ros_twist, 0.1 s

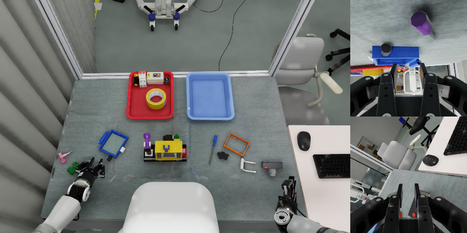R 317 -519 165, 86 -43 -26, -46 -45 -77, 23. L 439 350 59, 86 -13 -50, 18 98 6, 37. Camera -14 -23 1292, 49 0 -87, 1 -100 0

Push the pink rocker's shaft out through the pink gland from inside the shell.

right_twist: {linear: {x: 0.000, y: 0.000, z: 0.000}, angular: {x: 0.00, y: 0.00, z: 0.00}}
right_gripper: {position: 0.023}
left_twist: {linear: {x: 0.044, y: 0.246, z: 0.013}, angular: {x: -0.04, y: -0.11, z: 1.11}}
left_gripper: {position: 0.038}
